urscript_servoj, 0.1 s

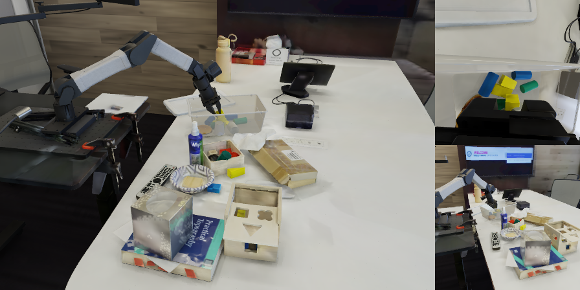R joints 42 162 128 -28 -1 -67, 476 373 68, 33 32 -89, 87 25 41, 13. Camera 704 -1005 726, -14 85 -50, 99 16 0
servoj([0.7250, 2.8271, 2.2258, -0.4928, -0.0198, -1.1693])
rq_move(211)

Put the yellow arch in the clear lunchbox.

servoj([0.7373, 2.8311, 2.2318, -0.4817, -0.0152, -1.1773])
rq_move(255)
